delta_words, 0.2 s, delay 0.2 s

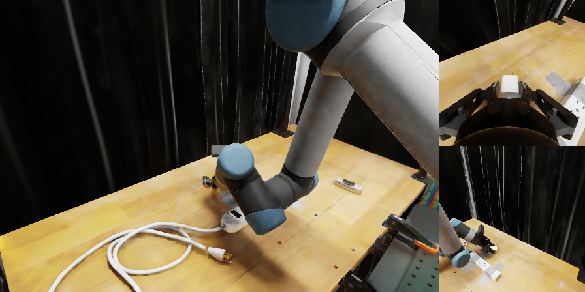R 33 494 711, -4 71 70, 100 0 6, 51. Camera 518, 1 45 89, 100 -3 0

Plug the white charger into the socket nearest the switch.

R right 1 down 3 away 3 tipaway 0 close 1
